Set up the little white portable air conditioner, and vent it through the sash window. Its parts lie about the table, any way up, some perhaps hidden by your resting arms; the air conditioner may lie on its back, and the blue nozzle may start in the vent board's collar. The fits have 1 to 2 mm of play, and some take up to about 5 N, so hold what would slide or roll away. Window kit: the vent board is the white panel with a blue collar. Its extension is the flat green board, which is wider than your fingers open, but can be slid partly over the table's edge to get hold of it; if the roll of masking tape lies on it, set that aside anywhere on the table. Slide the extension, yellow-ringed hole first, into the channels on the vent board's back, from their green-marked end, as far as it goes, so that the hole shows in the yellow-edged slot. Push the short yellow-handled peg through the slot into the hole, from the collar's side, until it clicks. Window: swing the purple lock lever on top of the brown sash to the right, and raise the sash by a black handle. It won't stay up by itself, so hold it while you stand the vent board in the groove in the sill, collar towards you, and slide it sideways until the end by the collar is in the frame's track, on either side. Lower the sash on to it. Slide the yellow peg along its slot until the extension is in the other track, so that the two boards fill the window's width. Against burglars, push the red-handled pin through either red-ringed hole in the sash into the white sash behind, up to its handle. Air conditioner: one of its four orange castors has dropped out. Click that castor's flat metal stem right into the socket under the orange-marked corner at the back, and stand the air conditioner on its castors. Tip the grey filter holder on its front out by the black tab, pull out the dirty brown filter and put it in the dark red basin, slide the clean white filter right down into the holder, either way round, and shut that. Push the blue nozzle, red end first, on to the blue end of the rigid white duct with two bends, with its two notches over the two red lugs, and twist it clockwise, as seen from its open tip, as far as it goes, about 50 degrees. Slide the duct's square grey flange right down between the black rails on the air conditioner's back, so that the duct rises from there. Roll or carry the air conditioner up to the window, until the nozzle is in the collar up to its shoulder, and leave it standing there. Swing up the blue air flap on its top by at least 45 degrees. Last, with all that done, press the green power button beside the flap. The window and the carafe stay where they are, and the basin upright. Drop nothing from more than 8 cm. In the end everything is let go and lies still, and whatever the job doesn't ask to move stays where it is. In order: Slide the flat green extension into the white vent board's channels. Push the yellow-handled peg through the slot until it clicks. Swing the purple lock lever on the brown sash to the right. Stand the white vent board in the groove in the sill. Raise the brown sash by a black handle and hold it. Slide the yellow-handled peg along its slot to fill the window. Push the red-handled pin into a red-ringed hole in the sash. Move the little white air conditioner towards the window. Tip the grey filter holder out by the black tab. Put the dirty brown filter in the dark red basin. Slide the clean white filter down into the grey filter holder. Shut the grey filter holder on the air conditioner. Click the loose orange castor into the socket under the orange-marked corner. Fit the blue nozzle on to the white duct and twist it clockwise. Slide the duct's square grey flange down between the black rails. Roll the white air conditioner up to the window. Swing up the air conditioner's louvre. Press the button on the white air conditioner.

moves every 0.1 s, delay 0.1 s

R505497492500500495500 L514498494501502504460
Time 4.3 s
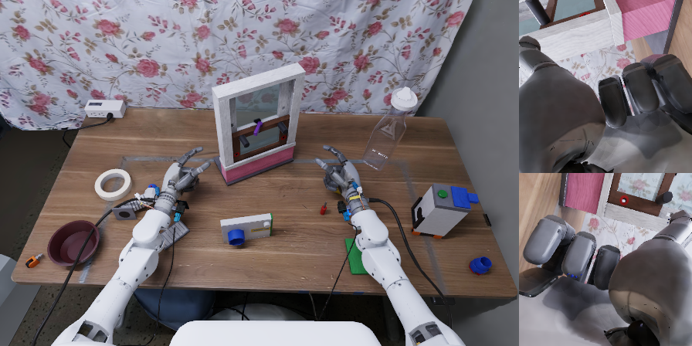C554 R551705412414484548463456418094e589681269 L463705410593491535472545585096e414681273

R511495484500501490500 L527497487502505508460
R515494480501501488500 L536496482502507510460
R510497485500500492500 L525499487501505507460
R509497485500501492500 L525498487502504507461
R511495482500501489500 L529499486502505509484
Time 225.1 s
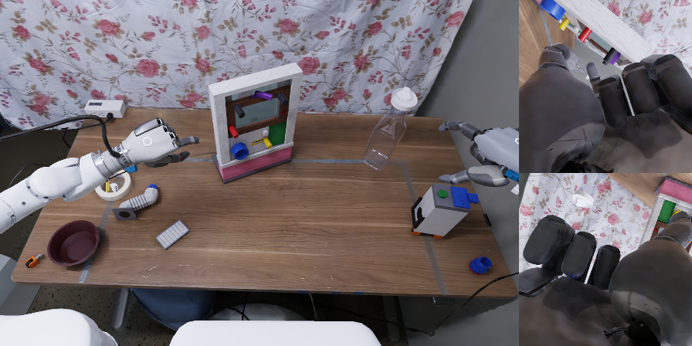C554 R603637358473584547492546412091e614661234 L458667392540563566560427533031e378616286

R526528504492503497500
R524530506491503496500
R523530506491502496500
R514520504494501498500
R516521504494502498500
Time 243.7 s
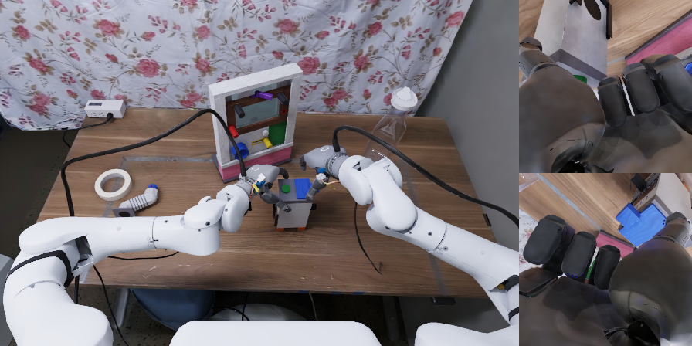C554 R538686376500600500501500400083e618643286 L520700375534594501497500600091e407647312

hold
L501501500500500500460
L501501501500499500460
L501500501500500500460
L500500502500500500460
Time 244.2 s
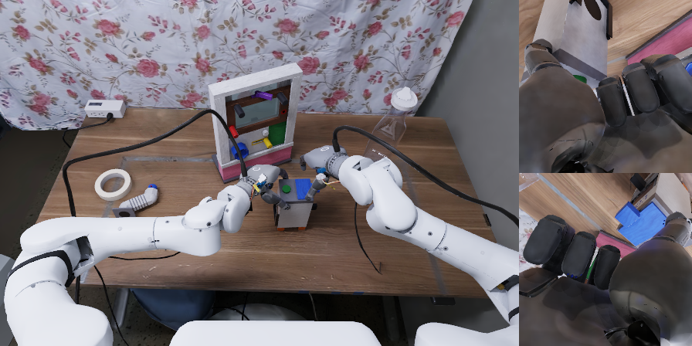C554 R538686376500600500501500400083e618643286 L520700375534594501497500600071e407647312

L499500502500500500460
L498500502
L498500502
L498500502
L498500502
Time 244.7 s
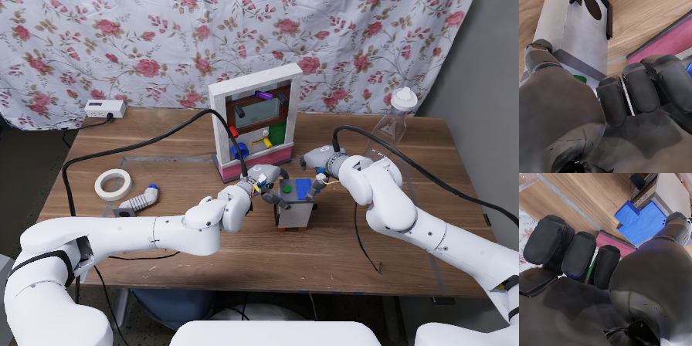C554 R538686376500600500501500400083e618642286 L520700375534594501498500600071e407647312

L499500501
L499500501
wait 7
R495486501502499502500
R490471501504498504500
R489461504506498505500
R494473504504499503500
R491467503505498504500 L500486500
R486454502506497506500 L500472500
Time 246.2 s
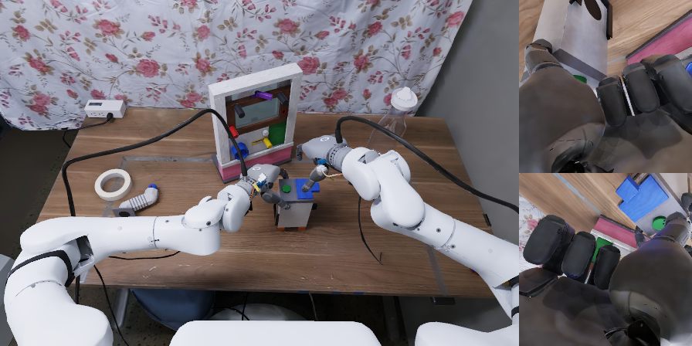C554 R534675376494600504504505400083e619640286 L520700376534594500497501600071e407646312

R486448504508497506500 L502470500501504499490
R488454504508497505500 L506473502503508498490
R487460503507497505500 L502481503502509499490
R492475502504498503500 L502488502501506499490
R492474502504498503500 L501492502502508499490
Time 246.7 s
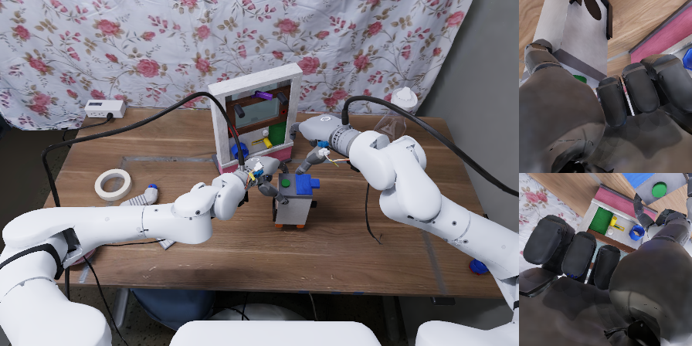C554 R528656377485598514507515401083e619637288 L519693376533594497504502600071e403640313

R489469501504497504500 L502496499501512499490
R487460502506497505500 L500497500501513499490
R492474502505498503500 L499496502501508499490
R497476499507499505500 L499496502502511499490
R500473497509499508500 L500497499501517499490
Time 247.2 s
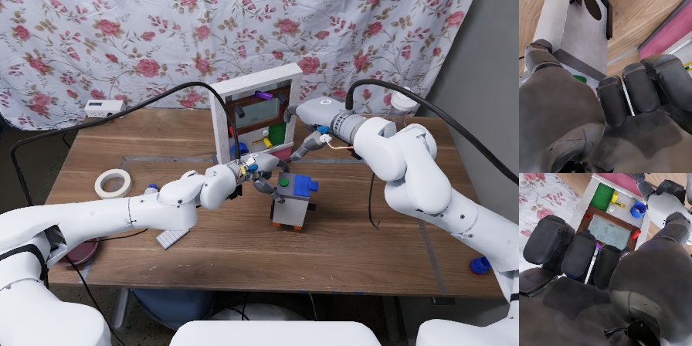C554 R524643377478595520510523403083e619637288 L518693376533594492521501598071e398636311

R512481493512501510500 L497499501501519500490
R523494491513503511500 L495499504502519500490
R529517486509504508500 L497498503501519499490
R530530484507504506500 L498498502501519499490
R521527487503503503500 L500497502501512500490
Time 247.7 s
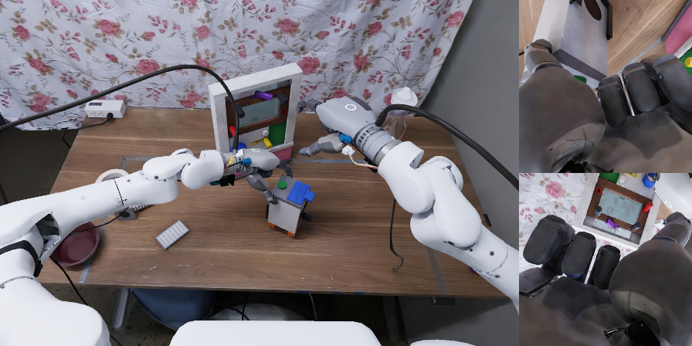C554 R530636374464585540503543410083e623643269 L516694376529594482551501586071e398632312

R519533487500503502500 L501497502501510500490
R518534488 L502497499501512499490
R518538486499502500500 L502497499500514499490
R520538488500503500500 L501497500500513499490
R519539488 L501497501501513499490
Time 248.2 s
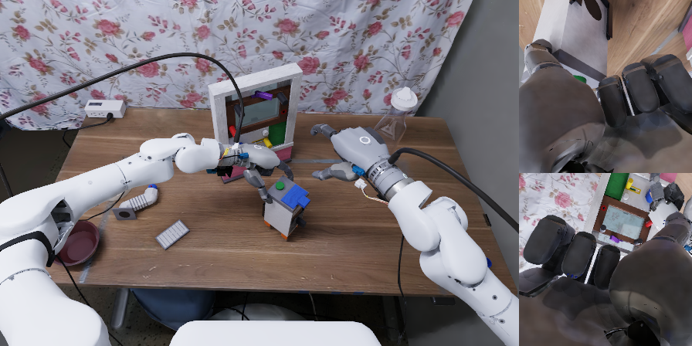C554 R538650368465582545499547412083e621652248 L515695376525594476567501574071e403632317

R519540488499503500500 L501497500501514499490
R514527492499503500500 L502497500500509499490
R512527491 L502496501500508499490
R515528491500502500500 L502496498500511499490
R520537489500503500500 L503497499500514499490
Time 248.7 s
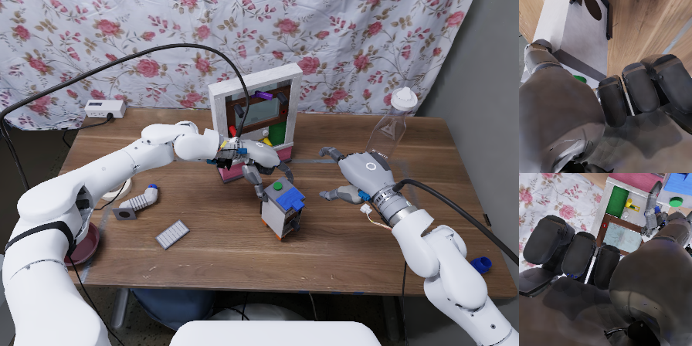C554 R544663364466582546497549413083e617656233 L513696377520594472579501561071e412632322

R513526491 L503496500501509498490
R514527491499502500500e496496481 L503501501501504498490
R516528491501502499500e495495479 L502506499500503499490
R518536489499503499500 L504508497500504499490
R513527491 L505505496500503499490
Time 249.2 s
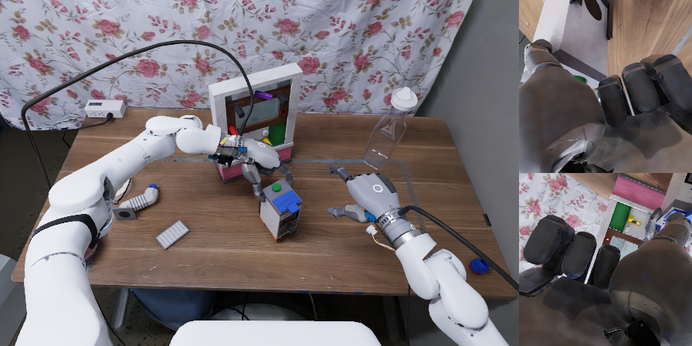C554 R551675360468581549495551414083e614656222 L513698377517594471586501552071e422633327

R510522492 L505502497
R510519493500501500500 L504500497
R511519494 L504500496
R508517494 L503501496
R506514495 L503501496
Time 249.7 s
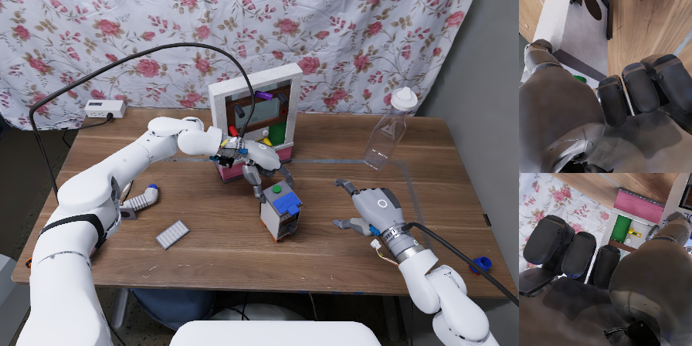C554 R555684357469581550493551414083e612655216 L513700377517594471586500551071e425634327

R505512496500501500500 L503502496
R505511497 L503502496
R505511496 L503502496
R505510496 L503502496
R505509497499501499500 L502503495
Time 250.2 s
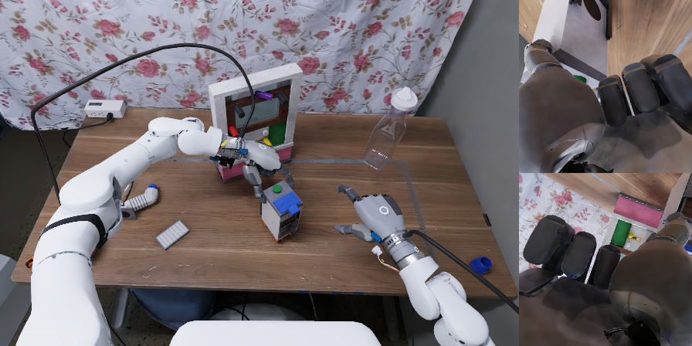C554 R557688355469580551493551414083e611655215 L513700378518594471586500551071e425634327

R504506498 L502503495
R502504498 L502502495
R501503499 L502502495
R502503499 L502503495
R501502499 L501502496
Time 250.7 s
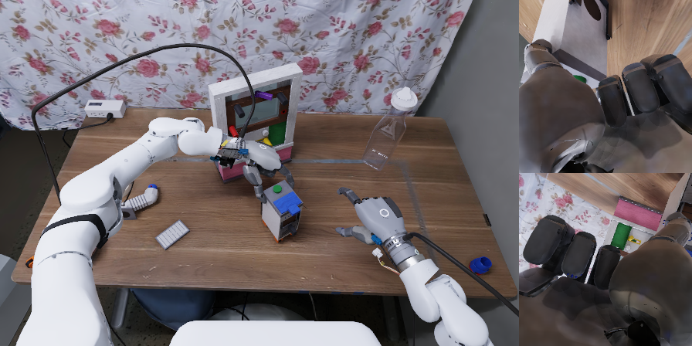C554 R558690355470581550493551414083e611654214 L514700378518594471586500551071e425634327

R501502500 L501502496
L501502496
L501502496
L500502497
L500502498
L499502499500500500519
L498502499500500500519
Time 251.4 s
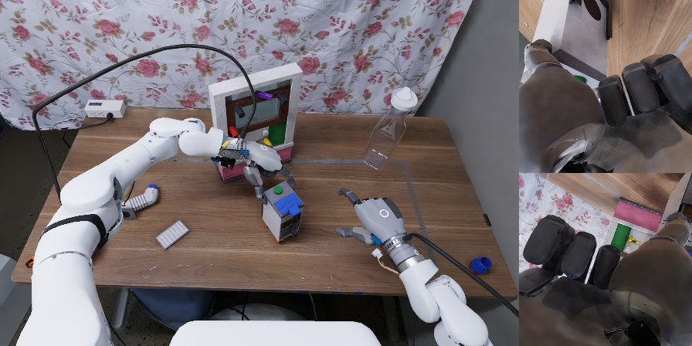C554 R558690355470581550493550414083e611654214 L514700377518594471586499550071e425634327

L498503499500500500517
hold
hold
L500498499
L500498499
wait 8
R487493501505496499510 L498489503
R473487501509491498510 L496479507
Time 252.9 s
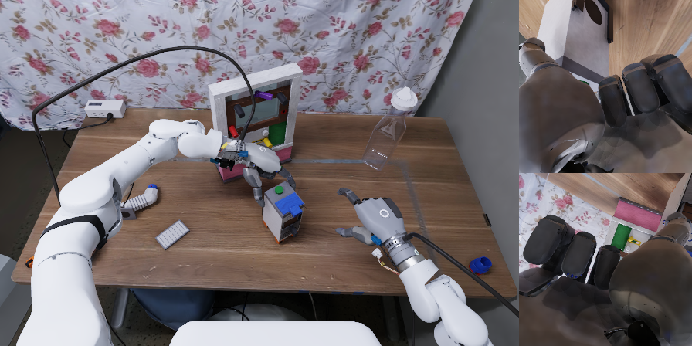C554 R558690355470581551493552415085e611655214 L514701376518594470586500550084e425634327

R470487501508490498505 L495479508
R471487502508490497500 L495479509
R468485502510489497500 L494478509500501501500
R470486501508490498500 L495480509
R470487501508491498500 L498490506
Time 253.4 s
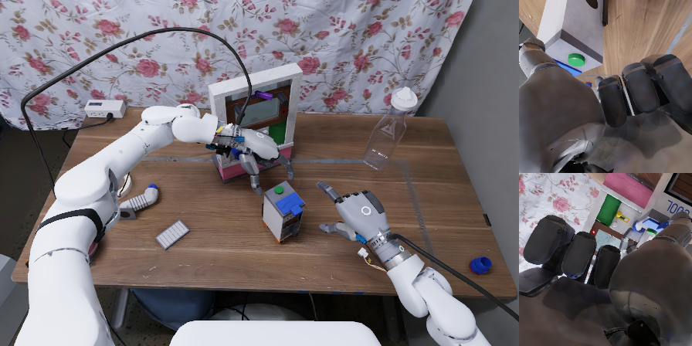C554 R544683356465574558509564424091e613656220 L512690380518594470587499549084e425630329

R468484502510490497500
R470486501509490498500 L500502499
R471485502509490497500 L500502499
R468485503509489497500 L500502500
R470485502508490497500
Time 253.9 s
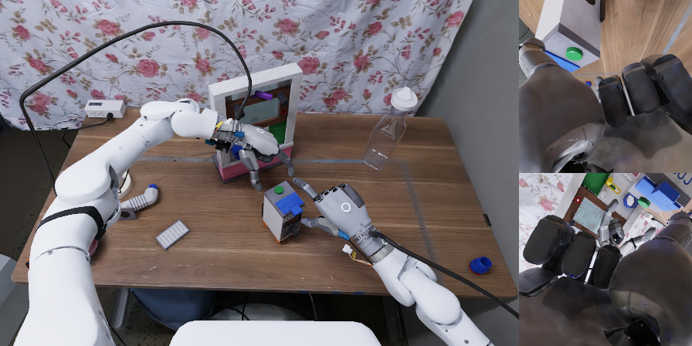C554 R530677357459566562524574437091e615658230 L511688380518594470587499549084e426629329

R471485502509490497500
R468483502510489497500
R471485502509490498500
R471485503509490498500
R468484503510489497500
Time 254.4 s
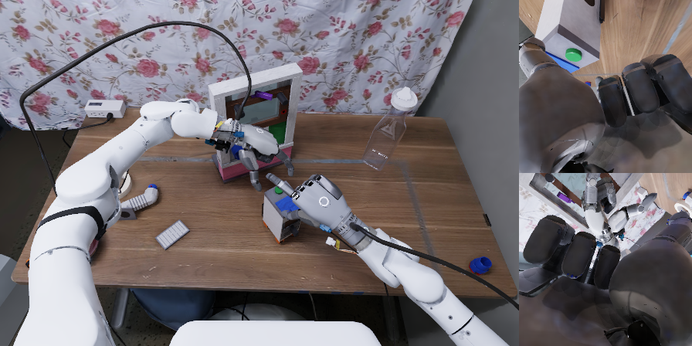C554 R516670358451559564537581454091e616661242 L511688381517594470587500549084e426629329

R471484502509491497500
R471483502510490497500
R467483502511488496500
R477487503508491497500
R485489502507491495500
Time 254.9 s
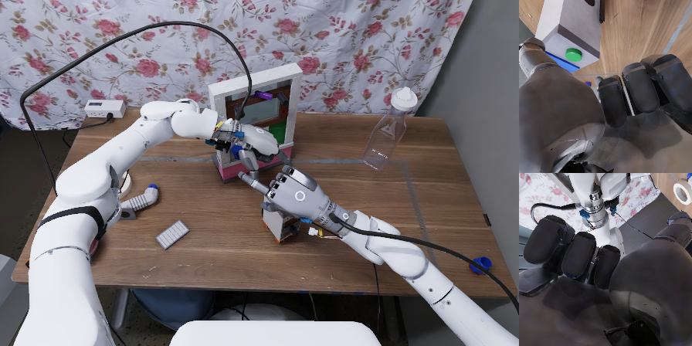C554 R501664359444552564549584475091e613664257 L511688381517594470587500549085e426629329

R487494500508489492500
R493497499509488489500
R500501499509488487500
R505503499509488486500
R505503500509488486500
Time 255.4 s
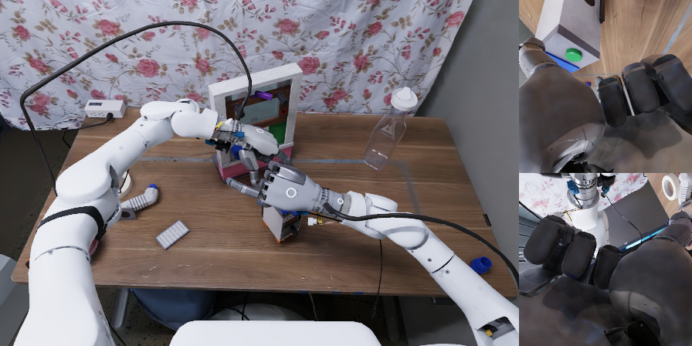C554 R497663358440554560565576496091e614660269 L511688381517594470587500549085e426629329

R505503500508488485500
R505503499508488486500
R505502499509488486500
R505503499508489486500
R504502499508489486500
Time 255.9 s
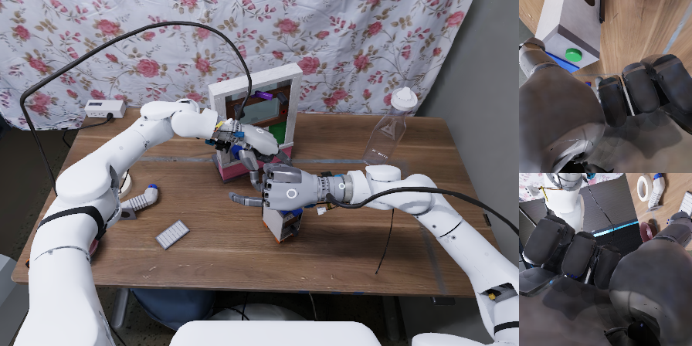C554 R500667356443561555580556521091e615652282 L511688381517594470587500549085e426629329

R503501498508488487500
R503501497508488487500
R504502498508488486500
R512507501506490486500
R520511505505492486500
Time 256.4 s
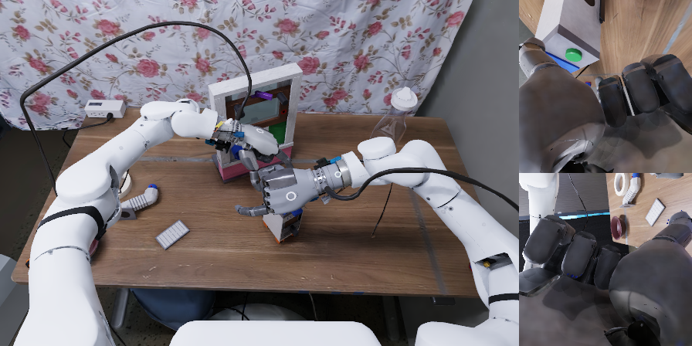C554 R503670356448567553585531543091e613644293 L511688381517594470587500549085e426629329

R527516508504496487500
R530517509503498489500
R529518509501499490500e508480500
R518511505500500494500e507483500 Le499505498
R516509505501500495500 Le499505498
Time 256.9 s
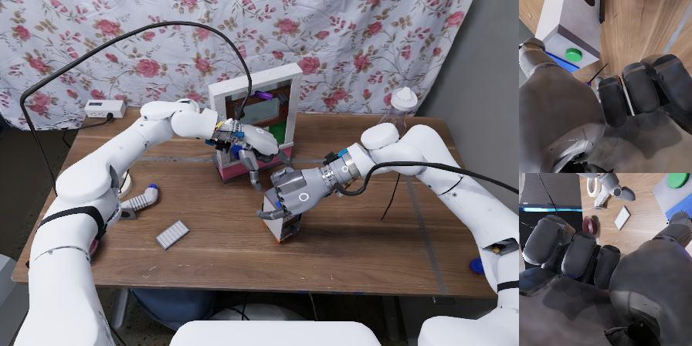C554 R515678360458573554586512550091e614637296 L511688381517594470587500549085e426629329

R516509504501500495500 L502498500
R515509504500500495500
R513507503500500496500
R511506502500500496500e504488500
R509505502e504487500
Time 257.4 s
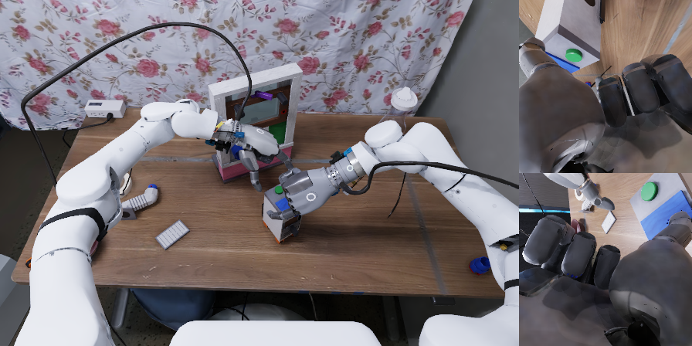C554 R521682362464575555586505550091e616633296 L511688381517594470587500549085e426630329

R508504503501500497500
R508504502
R507504501500499498500
R507504501500499498500
R504502501e502492500
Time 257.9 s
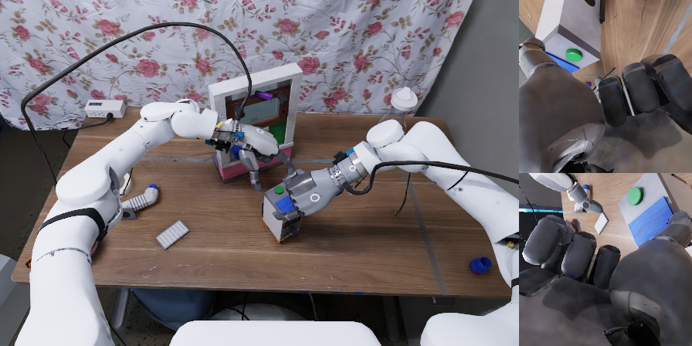C554 R524684363467576556586501551091e617630296 L511688381517594470587500549085e426630329

Re502492500
R503500500
R502500500
hold
hold
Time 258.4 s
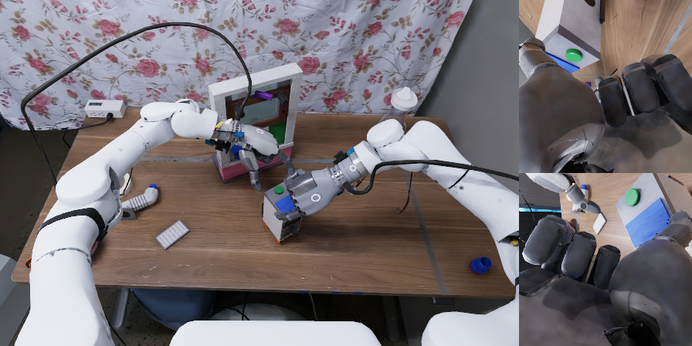C554 R525684363467576556586500551091e617628297 L511688381517594470587500549085e426630329

hold
R497511507499499500500
R494519514499498500500
R492521514499497501500
R494512507
R495510506e495494508
R494510506e495492509
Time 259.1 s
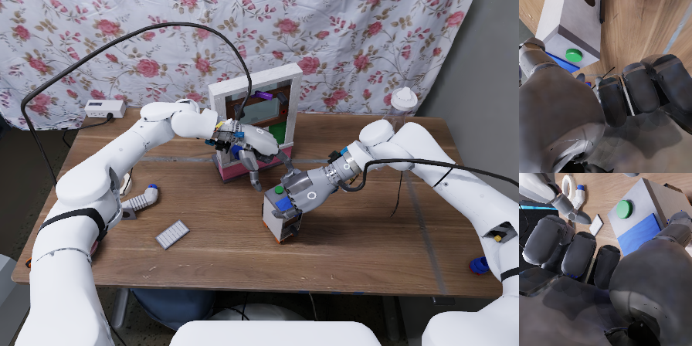C554 R523691368465576554585501553091e613631301 L511688381517594470587500549085e426630329

R496511507
R495509506
R496507504
R496506503
R496506504e496493506
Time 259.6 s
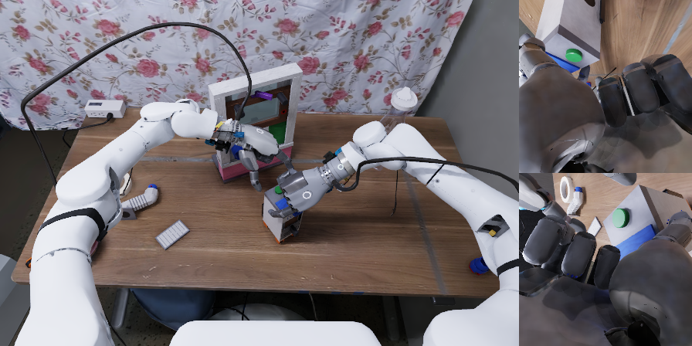C554 R522695371465576554585501553091e611630303 L511688381517594470587500549085e426630329

R496507503e496492507
R498506504
R498503502
R498501500
hold
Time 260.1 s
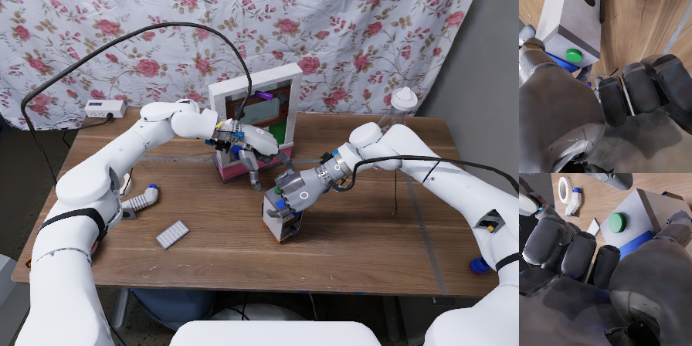C554 R520698372465577554585501553091e610628305 L511688381517594470587500549085e426630329

hold
R499500500500500499460
R498500499500500499460
R498500498500500500460
R498501497500499500460
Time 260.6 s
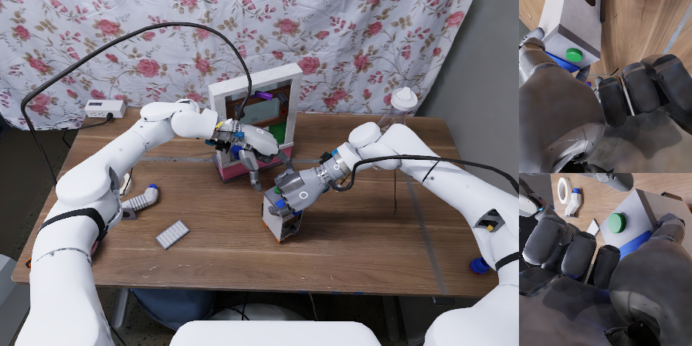C554 R520698373466577554585500553070e610628305 L511688381517594470587500549085e426630329

R499501498499499500460e500494501
R499501498e500494501
hold
hold
hold
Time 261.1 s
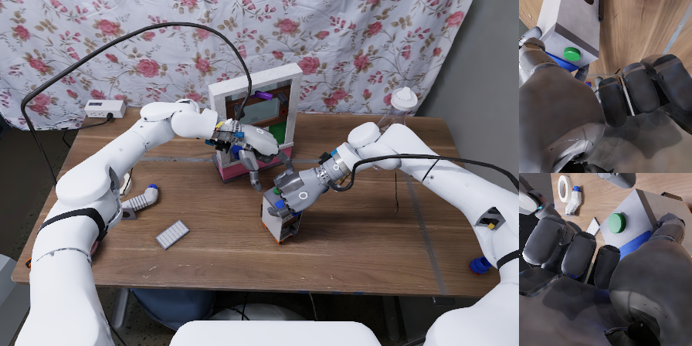C554 R520698372465577553584501554070e610627306 L511688381517594470587500549085e426631329

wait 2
L491497497498499492500
L482494494496499484500
L472497493495497482500
L471499493496495483500
R499492501500502500490 L468500490497492485500
R499484501e504485500 L464502489499489487500e447522465
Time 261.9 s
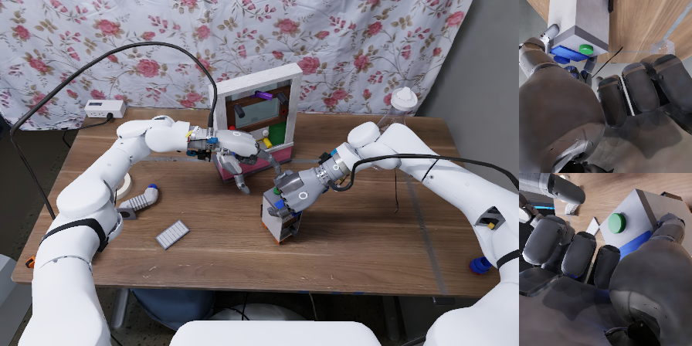C554 R520698372466577553585501553070e610626306 L502685377542585467582480553085e422637325

R499483501e504484500 L473501489499492491500
R497486508502506500490 L475499488500491491500
R494491511502512501490 L472498488500489490500
R493493507501510501490 L470501488500490492500
R493494507501511501490 L471503487500490492500
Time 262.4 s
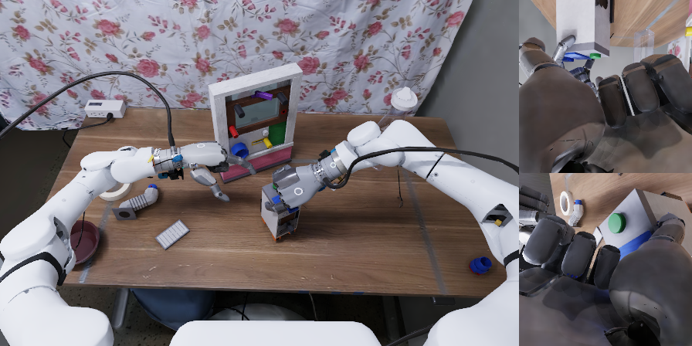C554 R519695374472578557590501543070e611623305 L486685373560576476567468567085e401644309

R491494509501514501490 L469500487500489490500
R492494507502511500490 L471502488499490492500
R492495507501510500490 L471504488499490493500
R491494509501513501490 L469502487500488491500
R492494509502511501490 L471503488500490492500
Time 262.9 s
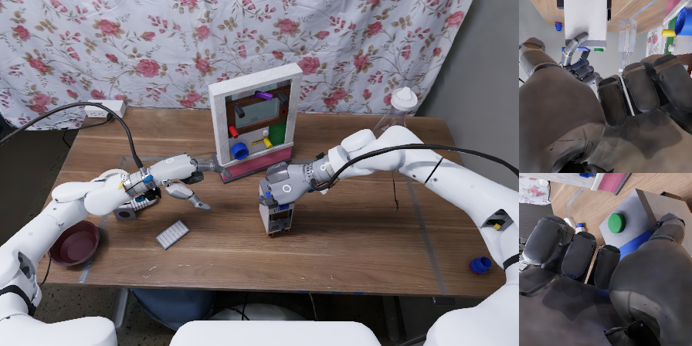C554 R516695377487578561598500522070e612625304 L472684368574566489548458577085e390647293

R490494508502511501490 L471505486499490494500
R489494510501514501490 L469501487500488493500
R489493508501511501490 L472503488500490495500
R488493508501511502490 L473505486500490499500
R487494511502515502490 L469502487501487501500
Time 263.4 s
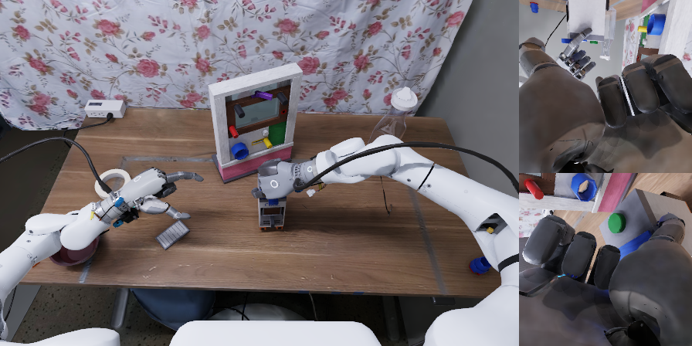C554 R513695381501578563600499500070e611628305 L458685363582558505528453584085e383644279

R489494509502510501490 L478502489500491502500
R488494507501510501490 L481504487499491506500
R488493511501515501490 L474501488501487509500e489465465
R485493513502518502490 L468502485501485512500e494467452
R484493511501518502490 L467503481501483513500e498496424
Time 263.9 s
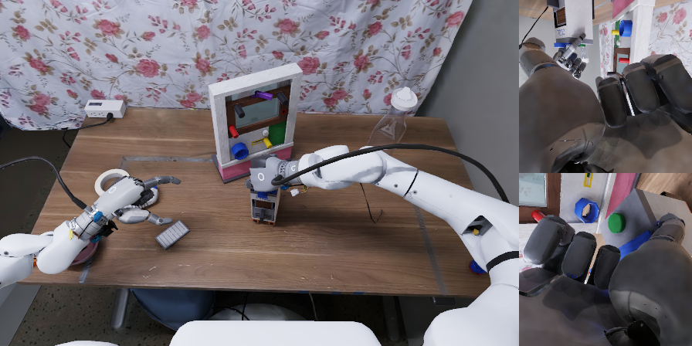C554 R510695386518577561597498474070e607632307 L446685360575563521516453587085e377632266

R484495510501517501490 L458502480502479516500e502507401
R484495510501516501490 L444498479502474519500e506509384
R487495505501509502490 L438495483502475518500e506503395
R492502502500503502490 L423493484502472521500e508495393
R498502503 L426493487501476518500e507489415
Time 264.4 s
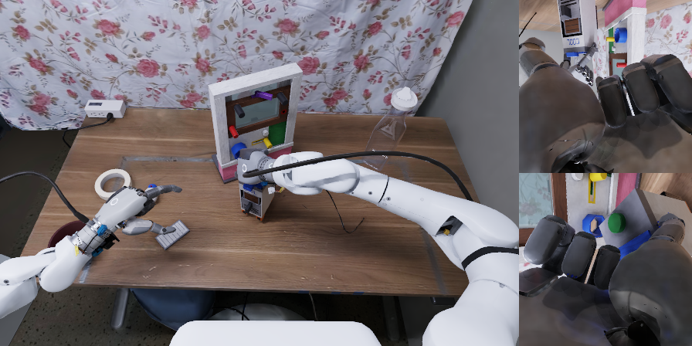C554 R504695389532577556588499452070e600638311 L445687356566568530510452587085e377636248

R498504503501502501490 L432493486501478517500e509487427
R497503503 L451494488501483512500
R498502502 L480496492500492505500
R498499502 L491498495500496503500
R499497503 L490499496501495504500
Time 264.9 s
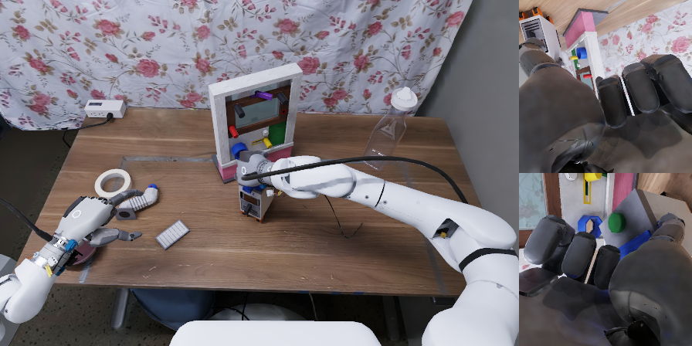C554 R504698390532577555587499450070e599639311 L425686352542579545497451587085e380634223

R499497502 L489500496501495503500
R499497502 L492500496500496502500
R499497502 L492499497500496503500
R499497502 L492499497501496503500
R499497502 L492499497501496502500
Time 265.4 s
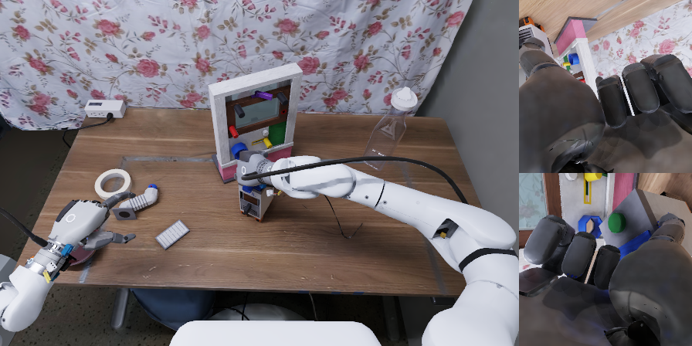C554 R504698390532577556587500450070e599639311 L420686350534581549494450586085e382633218

R499498501 L493500497500497501500
R499498501 L496499498
R500498501
hold
hold
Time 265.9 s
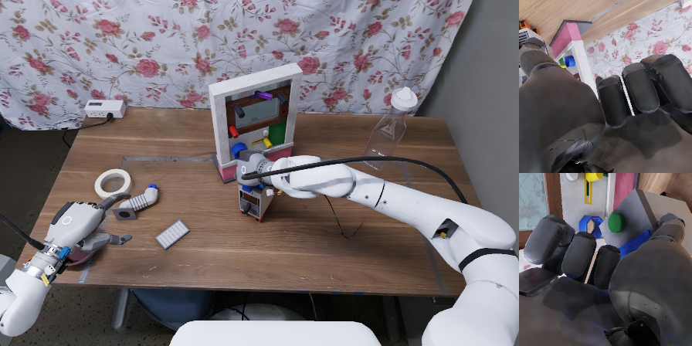C554 R504697390532577556587500450070e599640311 L418685350531581550492450586085e383633215

R500501500
R500503500
R500505500
R500506499
R500507499
R500508498
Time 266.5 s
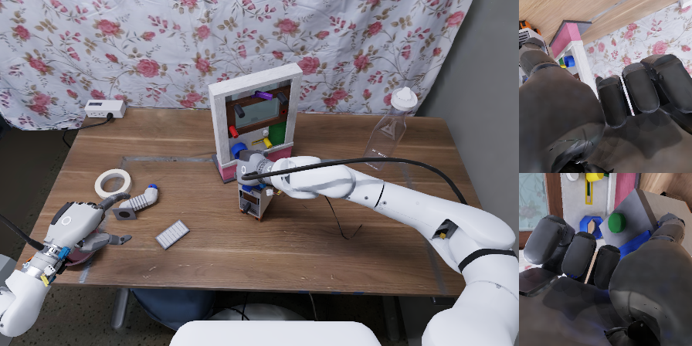C554 R504698391532576556587501450070e599640311 L418685350531581550492450586085e383633215

R501509498
R500500500500500500490
R500500500
hold
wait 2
L508500502505505505460
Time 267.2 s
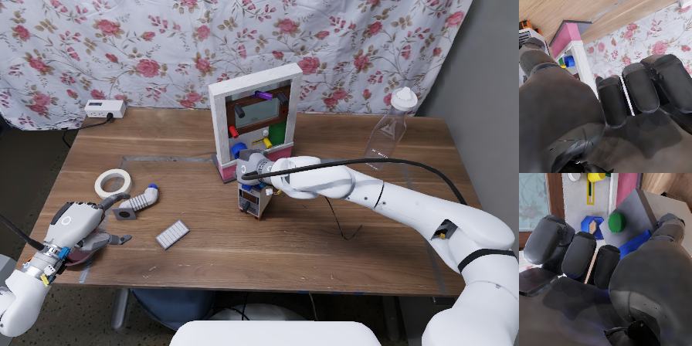C554 R504698391532576557587501450070e599640311 L418685350531581550492450586085e383633216

L515500503510510510460
L519500505511512511468
L518500506511512510488
L519500506512513510495
L519501506511513511500
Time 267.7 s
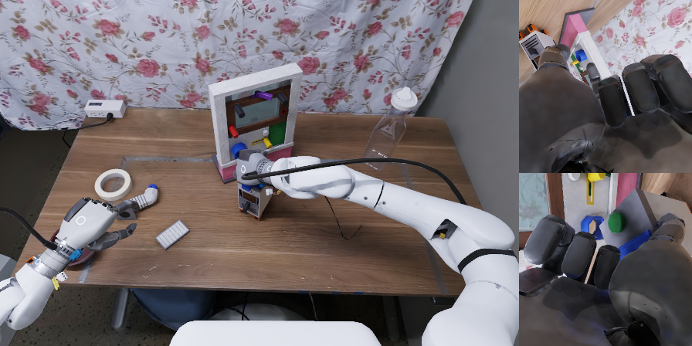C554 R503698391532576557587501450070e599640311 L425685351527576559516436575030e381634221

L519501506511512511500
L520499506512512511500
L521500507511512511500
L522500507511512511500
L524499507512512512500e498507519
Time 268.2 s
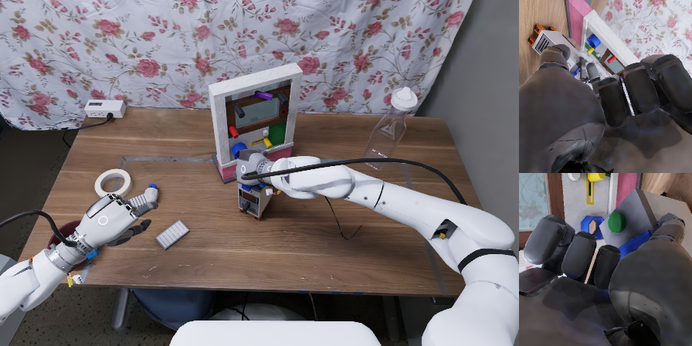C554 R503698391532576557587501450070e599640311 L435686353526569568544429555030e379635231

L526500507512512512500e499508519
L528497509512512511500
L529497509512512511500
L530498508512512511500
L530499506511512512500e499505522
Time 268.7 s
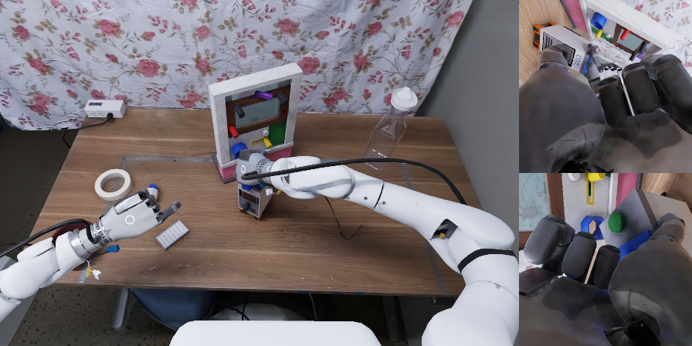C554 R503698391532576557587501450070e599640311 L447686357526559576568433529030e377636241

L530499506511512512500e500507521
L530496509512512511500
L530496509513512512500
L530498507512512512500e501504525
L530499506511512512500e502510523
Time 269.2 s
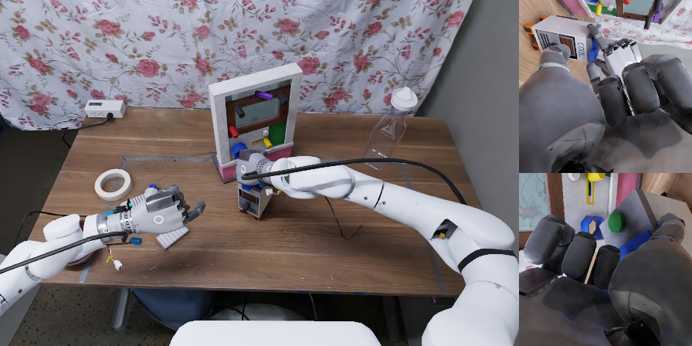C554 R503698391532576557587501450070e599640311 L461686360531549582585447501030e377636252

L530496509512512511500
L529497510513512512500
L529501509512512512500e506516525
L526512507510511511500e510526522
L525520507510510510500
